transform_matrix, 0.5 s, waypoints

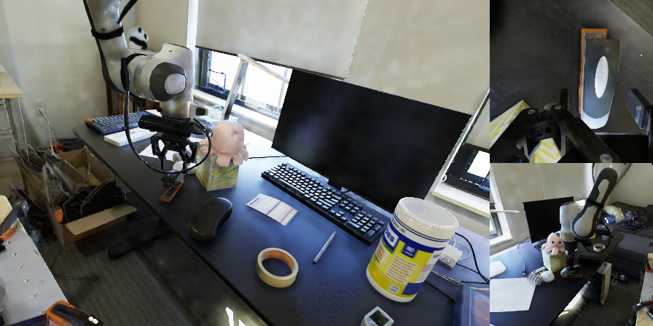R 497 132 82, 0 -1 -100, -53 85 -1, 63. Camera 56 -452 466, 73 54 -42, 64 -75 16
matrix: -0.847 -0.532 -0.001 0.497 -0.532 0.847 -0.008 0.132 0.005 -0.007 -1.000 0.082; gripper: 0.063

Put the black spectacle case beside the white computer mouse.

matrix: -0.926 -0.378 -0.006 0.476 -0.378 0.926 0.000 -0.002 0.006 0.003 -1.000 0.124; gripper: 0.088
